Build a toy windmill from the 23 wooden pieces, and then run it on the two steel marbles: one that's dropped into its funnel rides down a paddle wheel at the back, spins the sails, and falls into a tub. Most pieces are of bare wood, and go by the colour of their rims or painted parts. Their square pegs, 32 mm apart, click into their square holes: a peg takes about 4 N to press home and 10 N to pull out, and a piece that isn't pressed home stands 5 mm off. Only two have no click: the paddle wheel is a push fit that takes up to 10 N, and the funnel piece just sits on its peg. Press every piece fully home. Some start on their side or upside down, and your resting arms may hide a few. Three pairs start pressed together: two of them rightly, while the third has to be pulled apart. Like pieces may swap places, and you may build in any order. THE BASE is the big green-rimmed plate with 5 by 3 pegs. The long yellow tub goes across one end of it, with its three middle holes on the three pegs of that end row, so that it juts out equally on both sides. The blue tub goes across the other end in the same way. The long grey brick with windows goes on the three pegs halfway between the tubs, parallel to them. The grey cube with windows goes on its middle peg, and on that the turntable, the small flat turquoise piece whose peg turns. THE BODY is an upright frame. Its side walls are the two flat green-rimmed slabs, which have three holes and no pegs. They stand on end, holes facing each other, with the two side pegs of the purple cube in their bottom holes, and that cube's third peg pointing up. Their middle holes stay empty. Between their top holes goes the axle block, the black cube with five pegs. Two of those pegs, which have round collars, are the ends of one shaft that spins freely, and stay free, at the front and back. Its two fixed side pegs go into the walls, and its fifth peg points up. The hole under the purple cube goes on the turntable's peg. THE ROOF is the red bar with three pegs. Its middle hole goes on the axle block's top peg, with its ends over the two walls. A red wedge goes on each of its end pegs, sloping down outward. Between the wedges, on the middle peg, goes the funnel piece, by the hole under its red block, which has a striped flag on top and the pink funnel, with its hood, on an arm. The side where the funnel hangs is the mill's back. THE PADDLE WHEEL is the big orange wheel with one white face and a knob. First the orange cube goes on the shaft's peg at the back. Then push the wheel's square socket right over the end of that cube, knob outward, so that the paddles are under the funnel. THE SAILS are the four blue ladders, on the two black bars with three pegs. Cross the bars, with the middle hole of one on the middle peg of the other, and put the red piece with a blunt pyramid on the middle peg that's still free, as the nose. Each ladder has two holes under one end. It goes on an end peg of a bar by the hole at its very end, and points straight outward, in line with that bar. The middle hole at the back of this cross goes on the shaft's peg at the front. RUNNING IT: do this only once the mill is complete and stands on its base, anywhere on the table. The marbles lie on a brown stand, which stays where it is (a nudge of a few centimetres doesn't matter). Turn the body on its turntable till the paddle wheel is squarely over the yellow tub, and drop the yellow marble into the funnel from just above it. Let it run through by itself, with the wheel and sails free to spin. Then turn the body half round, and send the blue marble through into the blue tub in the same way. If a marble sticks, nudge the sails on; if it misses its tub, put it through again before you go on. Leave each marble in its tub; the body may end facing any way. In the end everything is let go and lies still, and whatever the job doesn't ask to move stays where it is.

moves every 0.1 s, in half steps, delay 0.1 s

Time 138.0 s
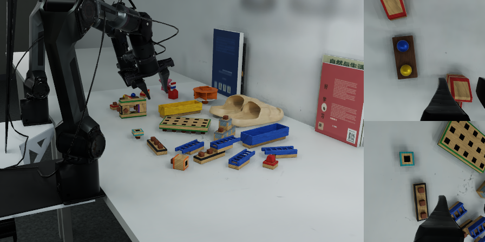C518 R484577543521590537590468528047 L454596658518597514555502417040

R507534459473486496500 L516490568499484502509
R508540453470482494500 L520488581500482500505
R505534462475488497500 L512490562500486500500
R506534461475486497500 L508494564502486501500
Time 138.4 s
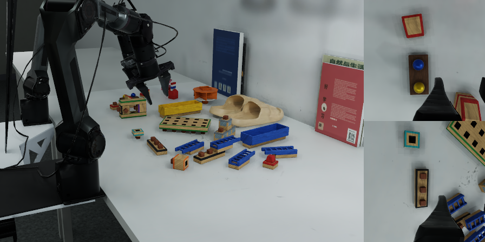C518 R485579538522593529586467539047 L458595669517597515562501421047

R507534459473486496500 L509498572501484503500
R508538453470482494500 L511500586502480501500
R504532460476488495500 L503498562499484502500
R506534452471484495500 L500508558500486500500
